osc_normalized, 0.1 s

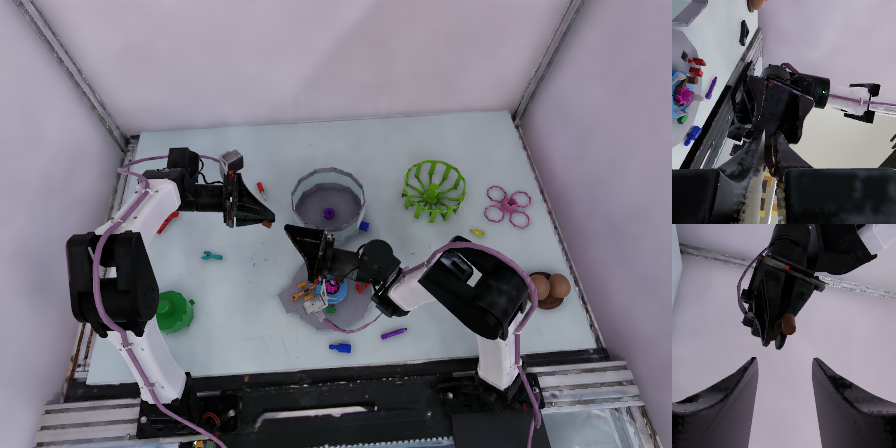R 304 78 193, 26 96 11, -32 -2 95, 36. L 353 124 196, 2 -98 -21, 3 -21 98, 5. Camera -91 5 923, 49 -2 -87, -7 -100 -1

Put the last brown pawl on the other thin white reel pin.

[0.000, 0.026, 0.008, 0.005, -0.003, 0.004, 0.15, 0.000, 0.000, 0.000, 0.000, 0.000, 0.000, 1.00]
